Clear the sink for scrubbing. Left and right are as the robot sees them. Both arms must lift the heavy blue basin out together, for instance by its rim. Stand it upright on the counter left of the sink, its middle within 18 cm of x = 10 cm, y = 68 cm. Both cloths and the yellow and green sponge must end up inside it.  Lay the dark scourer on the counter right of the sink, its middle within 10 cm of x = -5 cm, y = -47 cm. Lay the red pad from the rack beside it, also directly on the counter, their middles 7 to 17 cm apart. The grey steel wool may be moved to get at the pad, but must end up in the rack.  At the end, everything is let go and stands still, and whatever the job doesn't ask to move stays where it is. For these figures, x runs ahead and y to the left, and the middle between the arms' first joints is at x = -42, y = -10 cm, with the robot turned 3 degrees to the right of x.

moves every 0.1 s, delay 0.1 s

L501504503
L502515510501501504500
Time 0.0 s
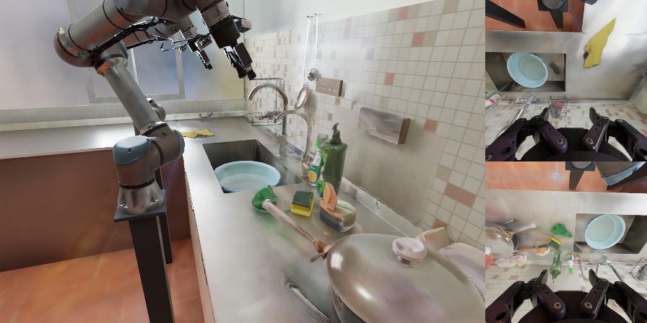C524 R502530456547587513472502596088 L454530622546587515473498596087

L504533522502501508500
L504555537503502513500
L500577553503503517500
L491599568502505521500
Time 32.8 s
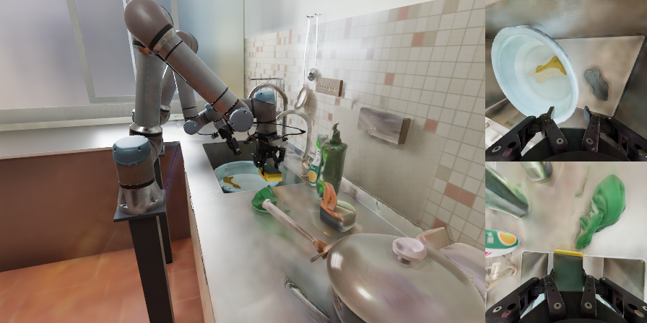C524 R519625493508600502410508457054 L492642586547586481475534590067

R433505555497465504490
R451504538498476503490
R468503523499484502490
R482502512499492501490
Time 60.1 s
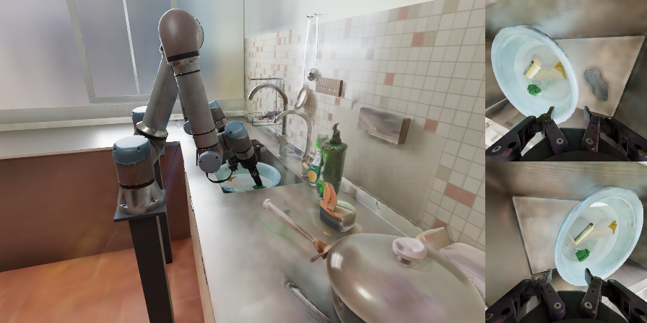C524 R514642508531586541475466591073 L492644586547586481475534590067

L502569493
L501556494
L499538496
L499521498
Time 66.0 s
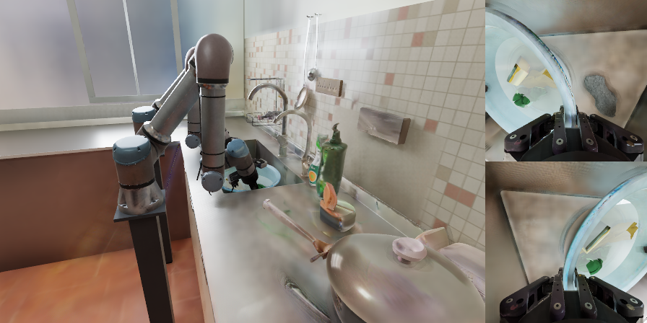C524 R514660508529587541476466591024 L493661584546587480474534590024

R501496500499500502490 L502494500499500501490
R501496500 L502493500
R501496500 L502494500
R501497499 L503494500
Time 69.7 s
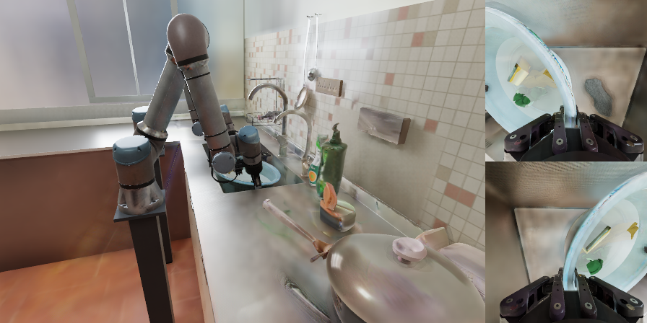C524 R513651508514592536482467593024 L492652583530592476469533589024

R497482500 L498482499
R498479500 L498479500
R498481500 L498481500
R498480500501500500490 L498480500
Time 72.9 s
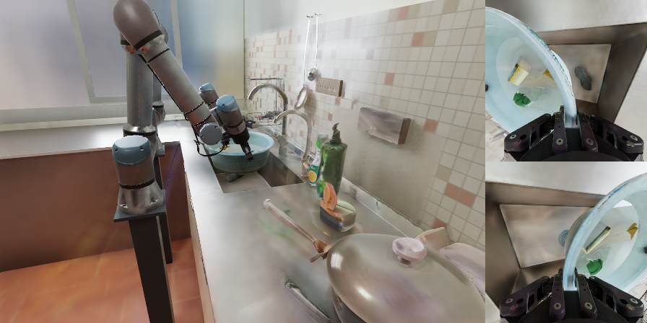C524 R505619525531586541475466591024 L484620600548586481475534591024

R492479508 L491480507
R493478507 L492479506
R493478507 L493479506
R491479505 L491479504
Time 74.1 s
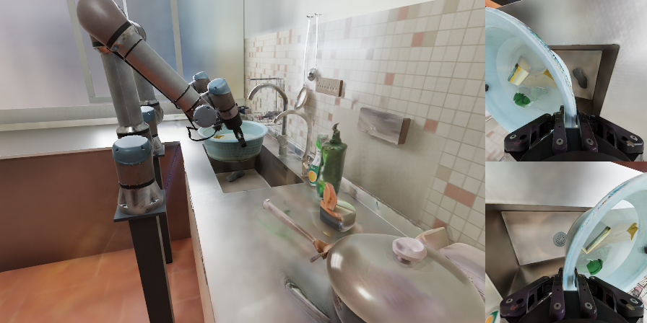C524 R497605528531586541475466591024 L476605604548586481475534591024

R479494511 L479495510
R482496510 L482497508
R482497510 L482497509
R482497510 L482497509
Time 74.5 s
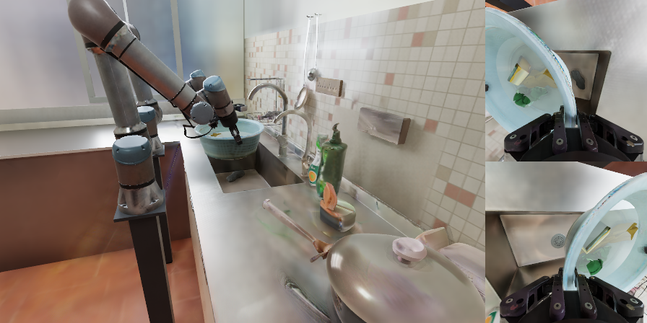C524 R492603531531586541475466591024 L471604607548586481475534591024

R481497511 L480497510
R480497512 L479497510
R482497510 L482498509
R483498512 L483499511
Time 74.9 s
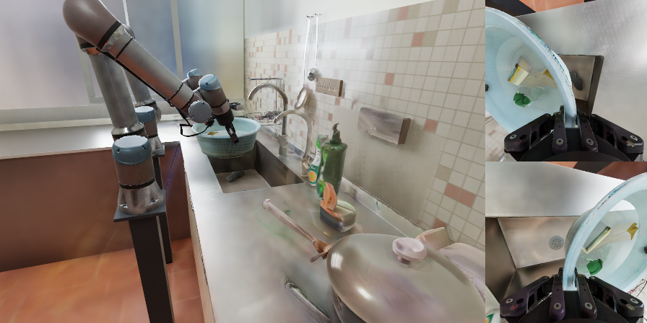C524 R488602533531586541475466591024 L467603609548586481475534591024

R484499513 L484500512
R484500516 L484501514
R484500518 L484501516
R484501519 L484501517
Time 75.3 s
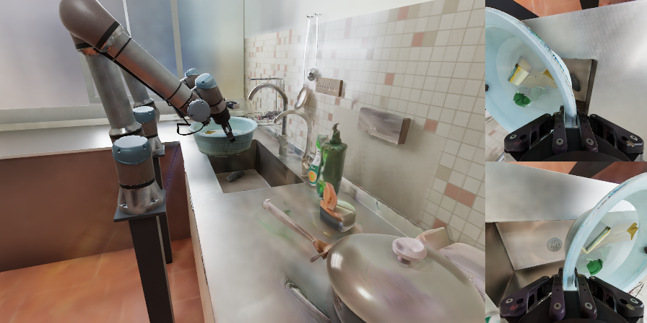C524 R484602537531586541475466591024 L463602613548586481475534591024

R484501519 L484501518
R488501516 L487501514
R488500516 L487501514
R488500516 L487501514
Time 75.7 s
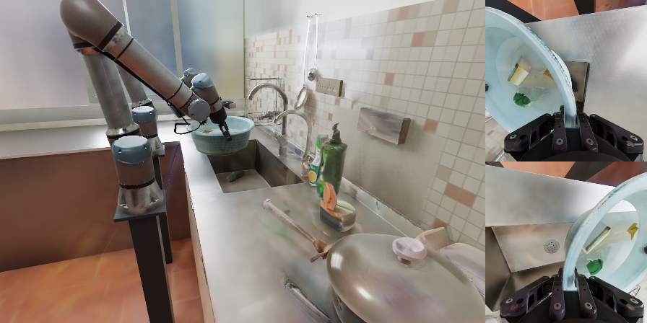C524 R480602541530586541475466591024 L459603617548586481475534591024

R487500517 L486501516
R486500518 L485500517
R485500519 L485500518
R485500520 L485500518
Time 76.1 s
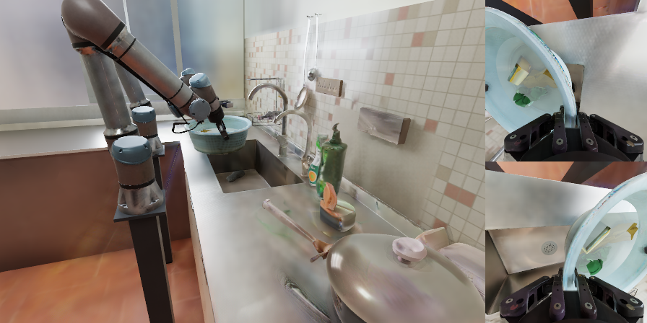C524 R477602545530586541475466591024 L456603621548586481475534591024

R489500516 L488500514
R491500517 L489500515
R493500518500499499490 L490500516500499500490
R494500520 L490500518
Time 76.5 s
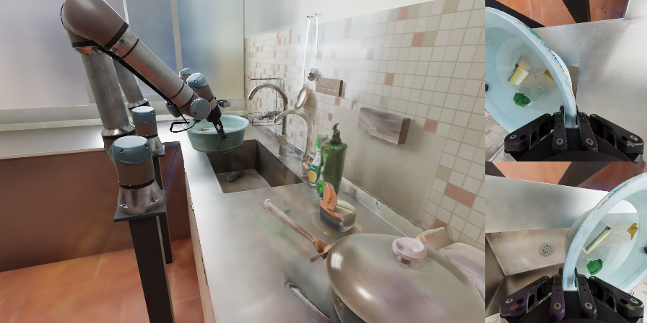C524 R474602549530586541475466591024 L453603625548586481475534591024

R494500522 L489501519
R494500523500498500490 L489501520499498500490
R494500524 L489501521
R495500523 L490501520
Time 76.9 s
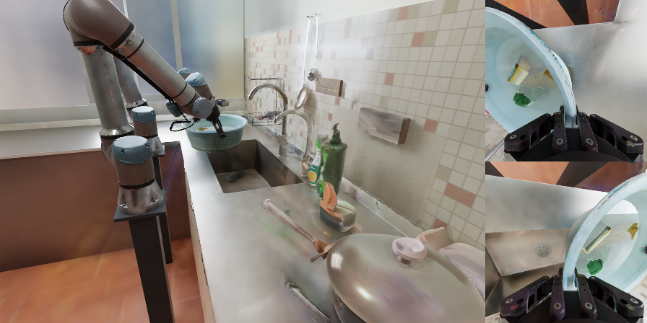C524 R472602554530586541474466590024 L450603630548586482474534590024

R495500524500498500490 L490501521499498500490
R495500524 L490501521
R494500524 L489501521
R494500524500498500490 L489500521500498500490
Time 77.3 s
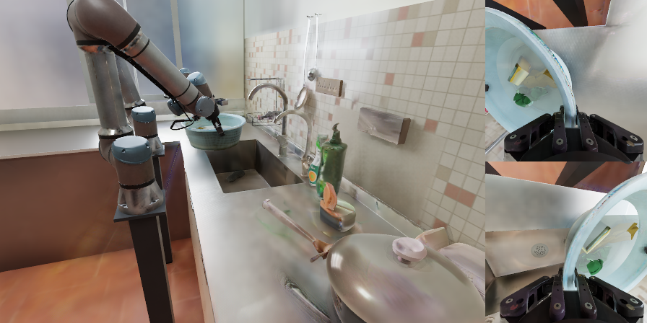C524 R471602560529586542473466590024 L448603635548586482473534590024

R494500524 L489500521
R494501524500498500490 L489500521
R494501523 L490501520500498501490
R495501524500498499490 L490501520
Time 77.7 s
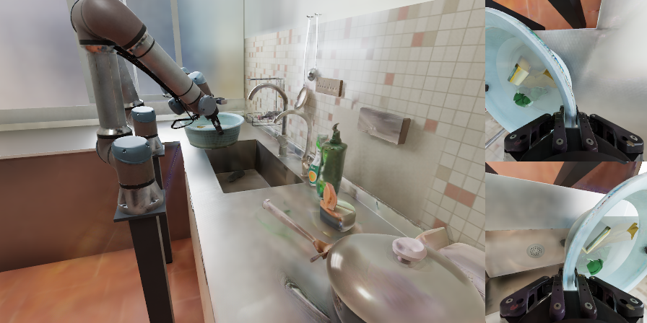C524 R469602565529586542471466590024 L445602640549586483471534590024

R496501524 L490501521499498500490
R497500525500497499490 L490501521499497500490
R497500526 L491501522
R497500526 L491501522
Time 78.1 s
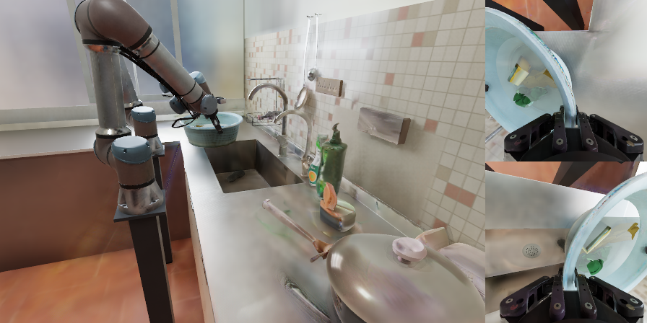C524 R468602571528586542469466589024 L442603645549586484469534589024

R497501524500498500490 L492501520500498500490
R497501523500498500490 L491501520
R497501523500497500490 L491501520500498500490
R497501524 L491501520499498500490
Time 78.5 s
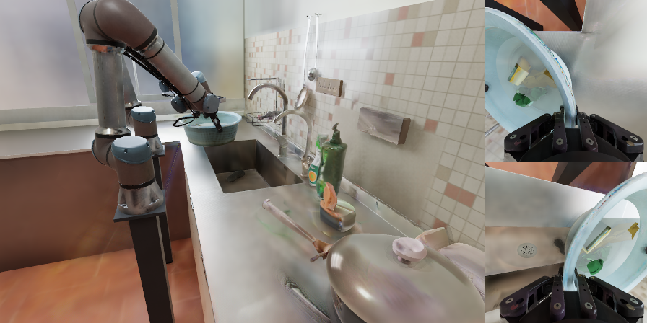C524 R467602576528586543468466588024 L440603650549586485468534589024

R497501525 L491501521499497500490
R497501525500497500490 L491501521
R497501524 L492501520
R497501524 L492501520499498500490
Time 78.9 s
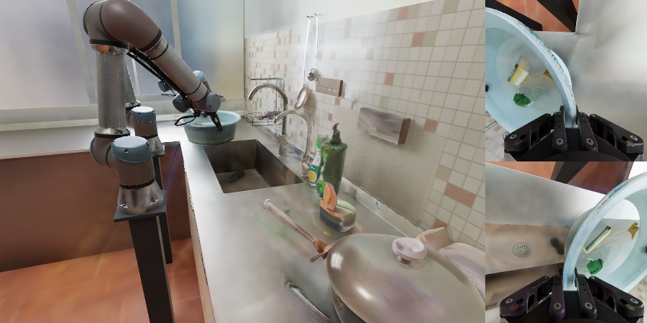C524 R467602582527586544466466588024 L438603656549586486466534588024

R497501524500498500490 L492501520500498500490
R497501524500498500490 L491501521500498500490
R497501525500497500490 L491501521500497500490
R497501525 L491501521
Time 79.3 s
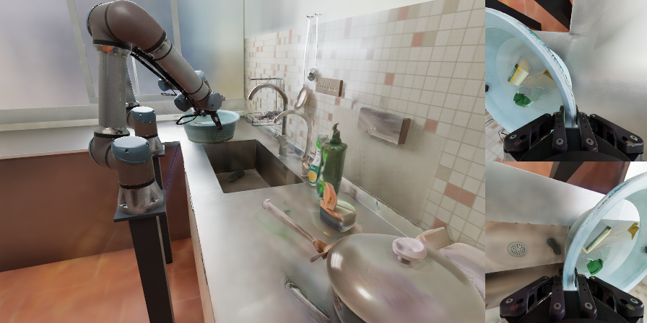C524 R466602588526586544464466587024 L436603661550586487465534587024

R497501524 L491501520
R497501524500498500490 L492501520499498500490
R498501524500497500490 L492501520499497500490
R498501525 L493501520
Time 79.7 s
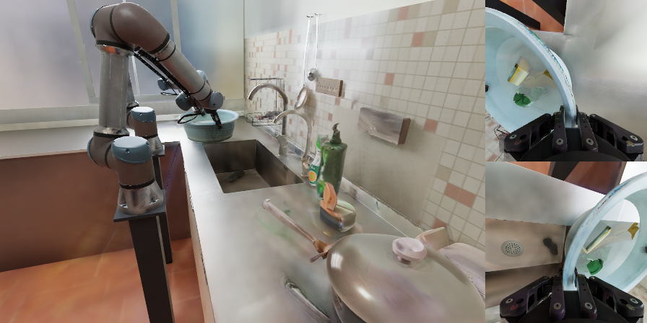C524 R465602593525586545463466586024 L434603666550586488463534586024

R499501525 L493501520499497500490
R499501525500497500490 L493501521
R499501525 L493501520499497500490
R499501525500497500490 L493501520
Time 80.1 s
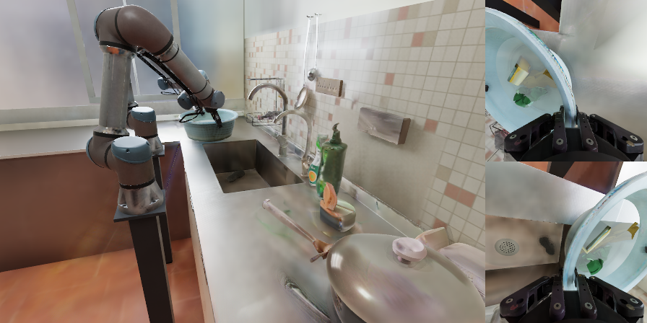C524 R465602599524586545461466586024 L432603671550586489461534585024

R499501525500497500490 L493501520499497500490
R499501525500497500490 L493501521
R499501526500497500490 L493501521500497500490
R498501526500497500490 L492501521
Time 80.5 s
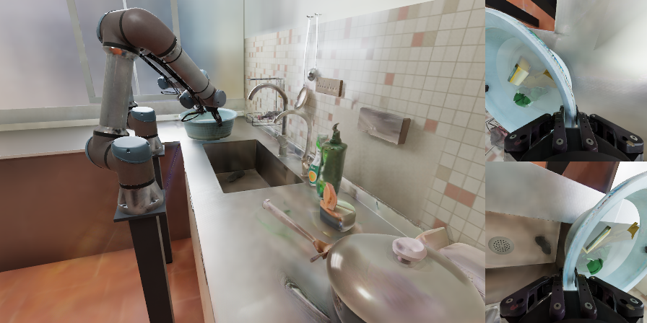C524 R465602605523586546459466585024 L430603676550586490459534584024

R498501525500497500490 L492501521500497500490
R498501525500497500490 L492501521
R499501525500497500490 L493501521499497500490
R499501526500497500490 L493501521
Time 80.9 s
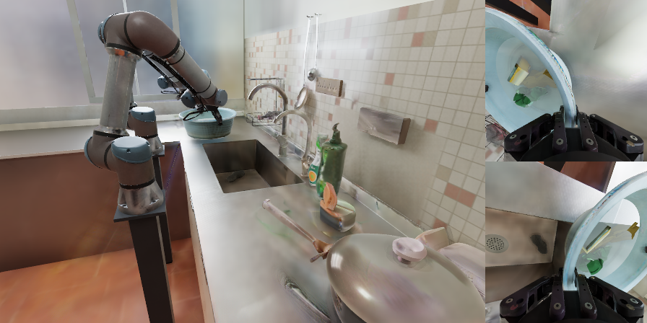C524 R464602611522586546457466584024 L428603681550586491457534584024

R499501526500497500490 L493501521499497500490
R499502526500497500490 L493501521
R499502525500497500490 L493501520500497500490
R500502525500497500490 L494501520
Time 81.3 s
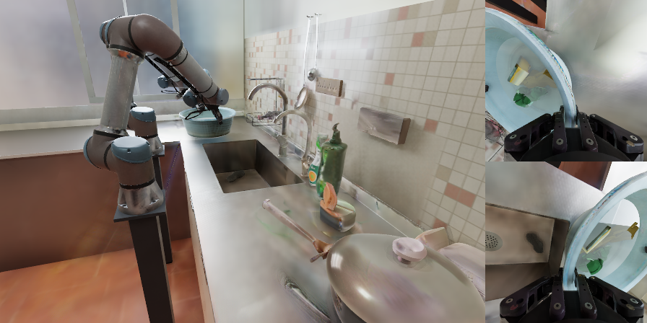C524 R464602617520586547455466583024 L426603686550586492455534583024

R501502525500497500490 L495501520500497500490
R501502526500497500490 L495501521
R501502526500497500490 L496502521499497500490
R502502526500497500490 L496502521
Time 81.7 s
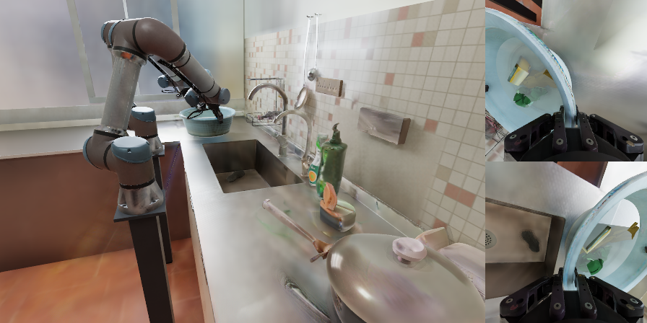C524 R464602623519586547453466582024 L425602691551586494453534582024

R502502526500497500490 L497502521499497500490
R502502521 L498502517
R502502521 L498502517
R502502521500497500490 L497502517500498500490
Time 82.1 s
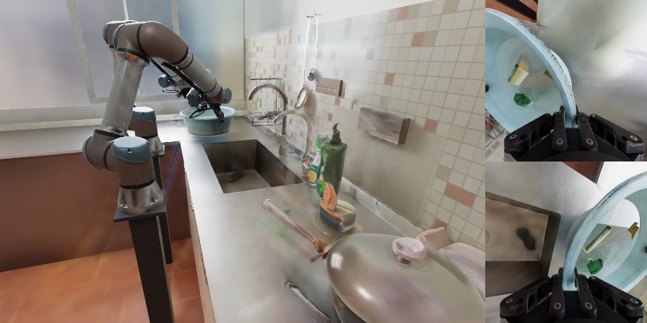C524 R465602628518586547452466581024 L424603696551586495451534580024

R502502523 L497502518500498500490
R502502524500497500490 L497502520500497500490
R502502525500497500490 L497502520
R502502526 L497502521499497500490
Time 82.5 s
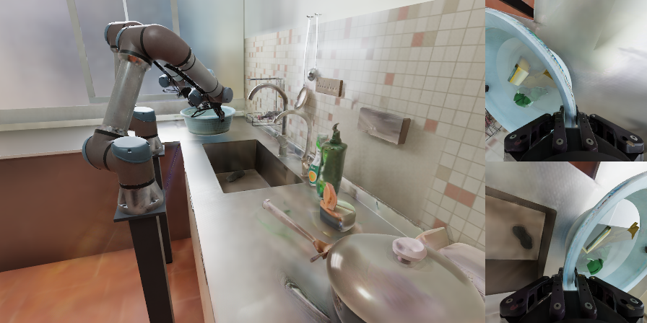C524 R465602634517586548450466580024 L423603700551586496450534580024

R502502521 L497502517
R502502522500497500490 L497502517
R502502522 L497502517499498500490
R502502523 L497502518500497499490
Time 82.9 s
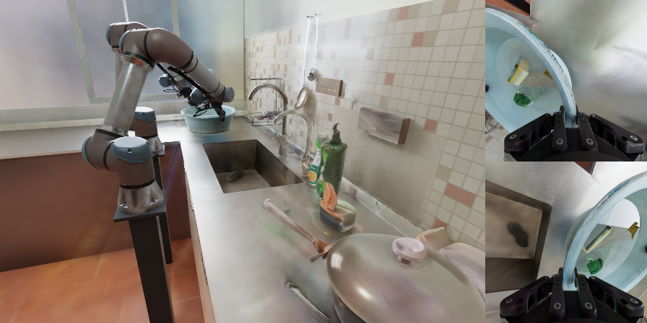C524 R466603639516586548449466579024 L422603704551586496448534578024

R502502524500497499490 L498502520
R502502525 L497502520500497499490
R502501525500497499490 L498501521
R502501521 L498501518
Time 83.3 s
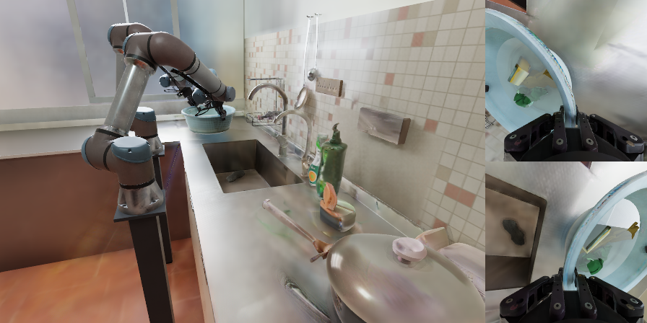C524 R466603645516586548447466578024 L421603709551586498447534577024

R503502521 L499502518499498500490
R503503521500498500490 L500502518
R504504523 L501503519
R505504524500498500490 L502503520500498500490
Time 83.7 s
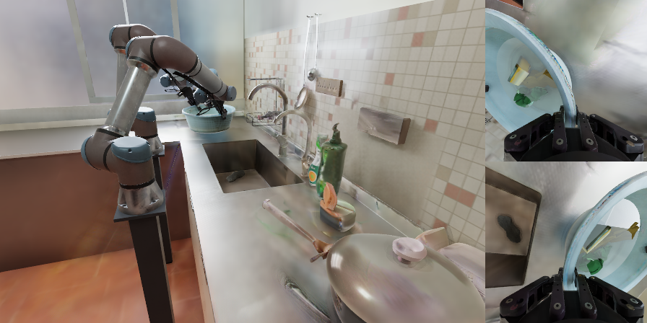C524 R467603650515586549446466577024 L421603714551586498446534577024

R505504524 L502503521
R505504525500498500490 L502503521
R505503523 L502503520500498500490
R505503523 L502503520
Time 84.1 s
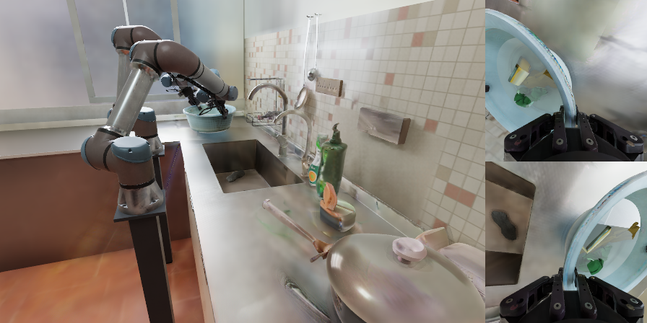C524 R468604655514586549445466576024 L421604718551586499445534576024

R505503523500498500490 L502504520
R505503524 L502504521499498500490
R505503524500498500490 L502504521
R505503525 L502504521
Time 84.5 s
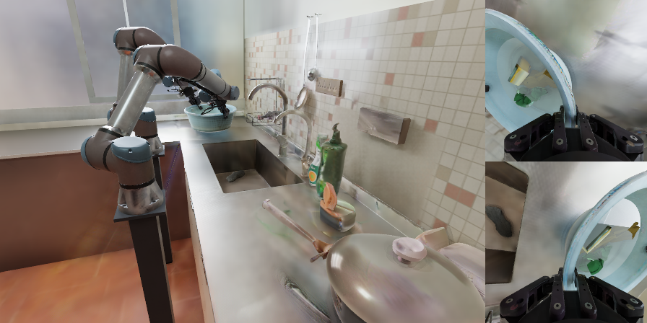C524 R469604661514586549444466575024 L421604723551586500444534575024

R505503525500498500490 L502504522499498500490
R505503523 L502503520
R505503522500498500490 L502503519
R505503521 L502503518500498500490
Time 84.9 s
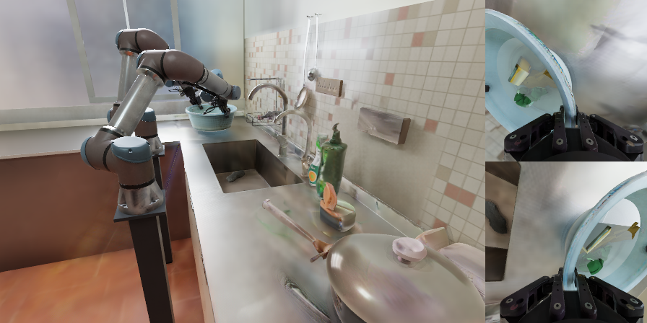C524 R470604666513586549443466575024 L422605728551586500443534574024

R505503520 L502503518
R504503519500498500490 L502503517
R504503518 L502503516
R503503517 L502503514500498500490
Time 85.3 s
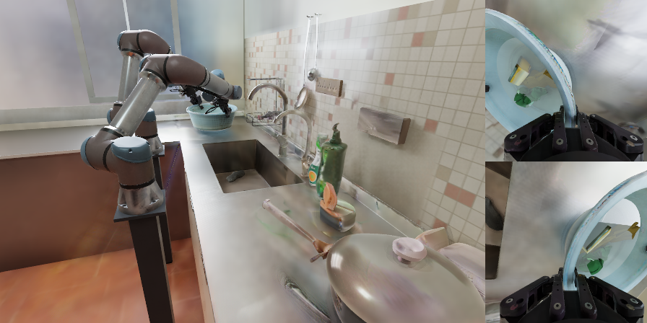C524 R471605671512586549442466574024 L422605732551586501442534574024

R503503515 L501503513
R503503514 L501503512
R503502513500499500490 L501503511
R502502511 L501502510
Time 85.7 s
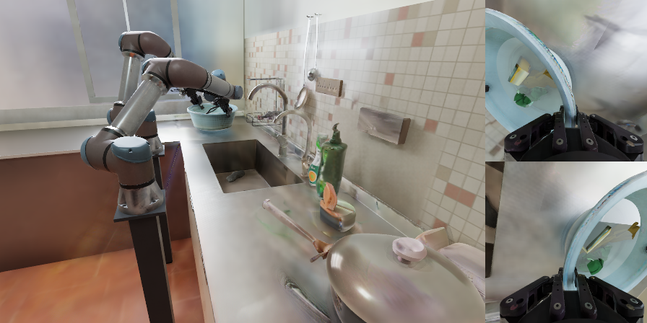C524 R472605674512586549441466573024 L422605735551586502441534573024

R502502510 L501502509
R502502509 L501502508
R502502508 L501502506
R502503506 L501504504
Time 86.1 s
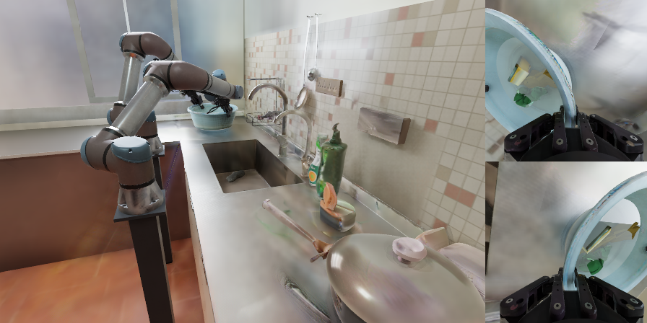C524 R472605677511586549441466573024 L423606737551586502441534573024

R502505504 L501505503
R501505502 L501506501
R501506501 L501506501
R501505501 L501506501
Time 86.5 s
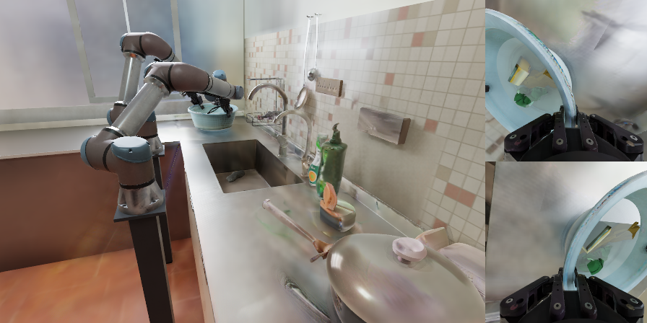C524 R472606677511586549441466573024 L422606738551586502441534573024

R501505501 L501506501
R501506501 L501506500
R501506500 L501506500
R501506500 L501507500
